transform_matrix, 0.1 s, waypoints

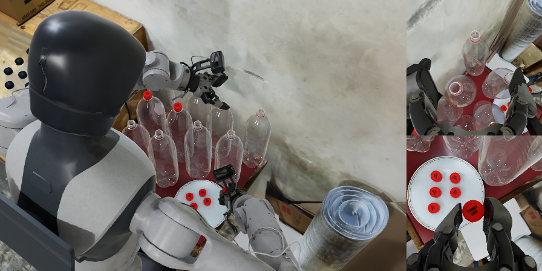R 329 -199 150, 40 60 -69, 84 -54 1, 29. L 502 -77 417, 52 -69 -50, -80 -60 0, 96. Camera -210 -459 1356, 47 31 -82, 55 -83 0
right matrix: 0.368 0.839 0.402 0.329 0.583 -0.545 0.603 -0.199 0.724 0.013 -0.689 0.150; gripper: 0.029
left matrix: 0.298 -0.801 0.520 0.502 -0.398 -0.599 -0.695 -0.077 0.868 0.000 -0.497 0.417; gripper: 0.096

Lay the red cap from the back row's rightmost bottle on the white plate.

right matrix: 0.380 0.836 0.396 0.302 0.583 -0.549 0.599 -0.179 0.718 0.003 -0.696 0.109; gripper: 0.000
left matrix: 0.303 -0.796 0.524 0.502 -0.401 -0.605 -0.688 -0.077 0.864 -0.002 -0.503 0.417; gripper: 0.097
